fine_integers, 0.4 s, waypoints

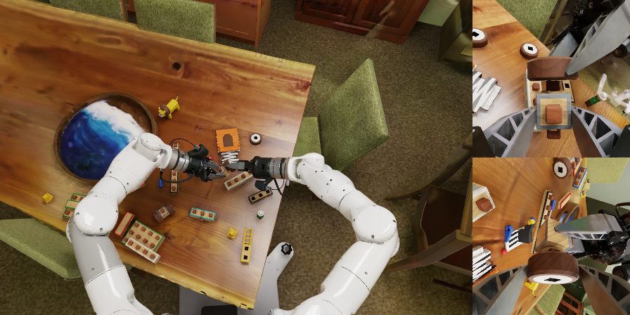R 527 -34 151, 23 90 -37, -26 42 87, 51. L 509 9 132, -4 -80 -60, -85 -28 44, 31. Camera 55 -39 1285, 41 -1 -91, -4 -100 -1
52677,-3401,15122,-1324,23423,15214,5110,50949,907,13241,19586,-11308,5171,3100

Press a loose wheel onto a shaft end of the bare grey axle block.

52479,-3217,14929,-1337,23461,15234,3836,50949,916,13237,19591,-11312,5179,1864
